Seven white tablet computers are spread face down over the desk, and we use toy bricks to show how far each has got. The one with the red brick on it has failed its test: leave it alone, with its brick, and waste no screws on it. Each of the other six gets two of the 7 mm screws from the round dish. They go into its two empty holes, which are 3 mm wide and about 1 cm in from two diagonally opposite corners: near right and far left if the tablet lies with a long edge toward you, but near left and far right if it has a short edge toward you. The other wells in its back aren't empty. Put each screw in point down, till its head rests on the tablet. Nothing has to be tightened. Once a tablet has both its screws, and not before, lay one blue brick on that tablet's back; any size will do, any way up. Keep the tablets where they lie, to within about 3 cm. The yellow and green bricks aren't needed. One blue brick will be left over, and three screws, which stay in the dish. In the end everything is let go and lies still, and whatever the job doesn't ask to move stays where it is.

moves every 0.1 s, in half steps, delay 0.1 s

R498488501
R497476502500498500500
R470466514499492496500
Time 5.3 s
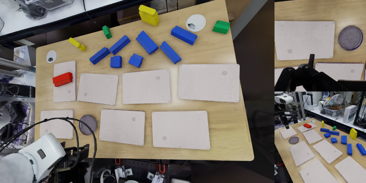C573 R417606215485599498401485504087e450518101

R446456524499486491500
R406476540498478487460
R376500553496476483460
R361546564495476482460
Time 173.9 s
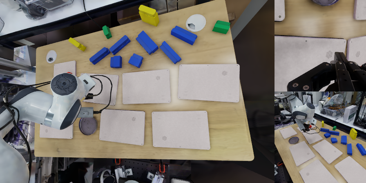C573 R382652265445583492416446512002e443522184

R460480609439564535498
R460480609438562537498
R461482608433560537498
R463482607432556538498
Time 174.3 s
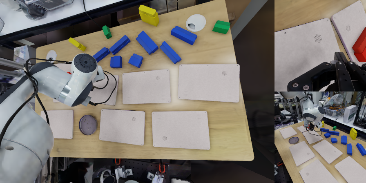C573 R380653280431572490436447555002e446532197

R464484601430552537498
R465486600428550536498
R467488589431544534498
R468490579434540534498
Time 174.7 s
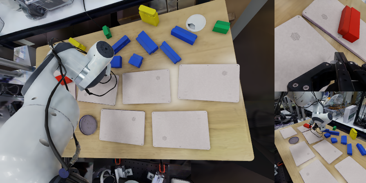C573 R378657293420559488462465586002e449545208

R471488562445530529498
R474486550454524528498
R477480536466516524498
R478476528475512520498
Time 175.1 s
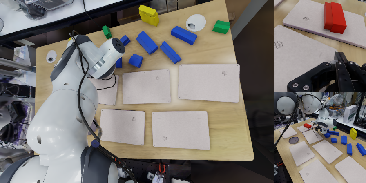C573 R377662300413548487478487597002e451557214

R481470521483508517498
R482466515489504515498
R483460510493502515498
R484458509498500514498
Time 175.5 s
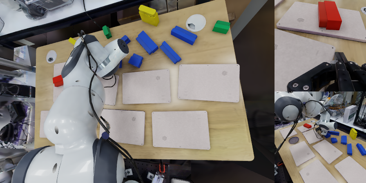C573 R376666302412545487482493598002e451562217

R483454507499500513498
R485452506499500513498
R485450506499500513498
R483450504499498513498
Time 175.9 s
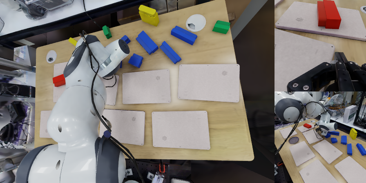C573 R376666302411545487483494598002e451564217

R483448504499498513498
R485450503501498512498
R489458505501500509498
R494470502
R496480498
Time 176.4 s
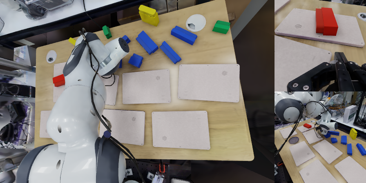C573 R374661303409540487483493598002e451563217

R498486494
R501492494
R503496493
R504500492
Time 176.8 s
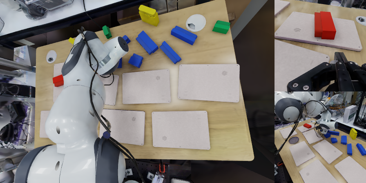C573 R374660303409540487483492598002e451563217

R501502492
R501502494
hold
hold
